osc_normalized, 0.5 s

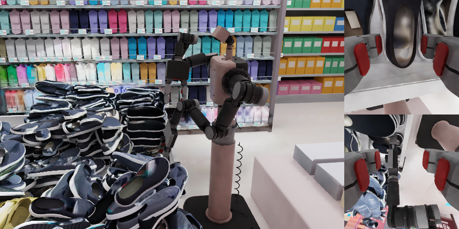R 321 -33 428, 11 31 -95, -98 -14 -16, 92. L 416 53 94, 25 -29 -92, 0 -95 30, 85. Camera 525 1774 1015, -10 -93 -34, -99 10 0

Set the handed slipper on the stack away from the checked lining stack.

[0.000, 0.000, 0.000, 0.000, 0.000, 0.000, -0.74, 0.019, 0.076, 0.006, -0.005, -0.002, -0.002, 0.96]
